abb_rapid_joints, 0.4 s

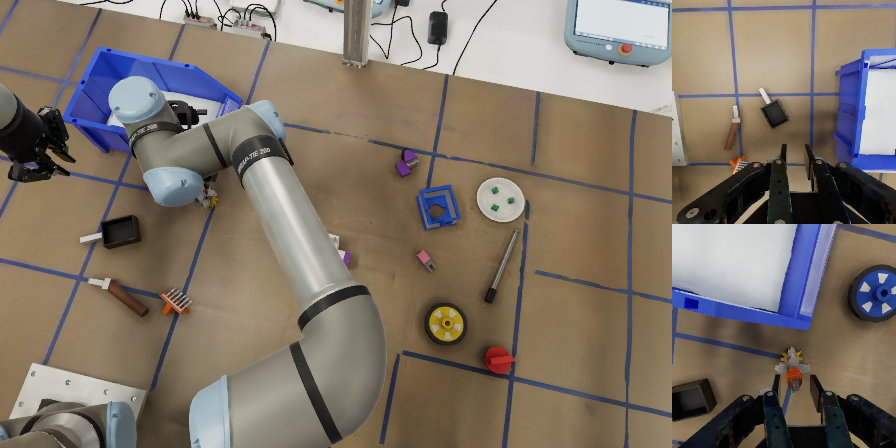R joints 129 -37 49 -102 -90 26, 555 250 103, -1 0 -100, 23 -97 0, 38. L joints -69 -87 -105 -78 90 -68, 480 419 270, 1 0 -100, 100 -1 1, 22. Camera 256 -122 972, 30 7 -95, 22 -98 0
T_ROB_R: MoveAbsJ [129.0,-37.5,48.8,-101.6,-90.1,25.8], vmax, fine, tool0;
T_ROB_R: g_MoveTo 37.7;
T_ROB_L: MoveAbsJ [-68.8,-86.8,-104.7,-77.7,90.4,-68.1], vmax, fine, tool0;
T_ROB_L: g_MoveTo 22.5;

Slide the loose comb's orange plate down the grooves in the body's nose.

T_ROB_R: MoveAbsJ [129.0,-38.4,46.0,-97.9,-90.1,25.8], vmax, fine, tool0;
T_ROB_R: g_MoveTo 38.1;
T_ROB_L: g_MoveTo 22.4;
